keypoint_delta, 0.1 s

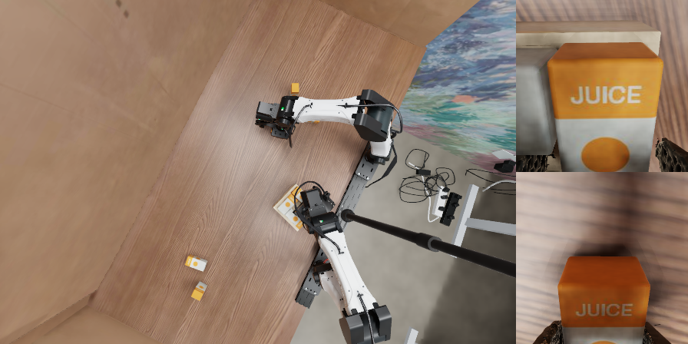R 96 938 236, 0 100 0, 23 0 97, 36. L 188 886 -104, 1 100 0, 71 -1 -71, 61. Camera 964, 0 100 7, 100 0 0

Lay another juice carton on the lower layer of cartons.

R502483499491499514486499493 L501488496498504510492495516
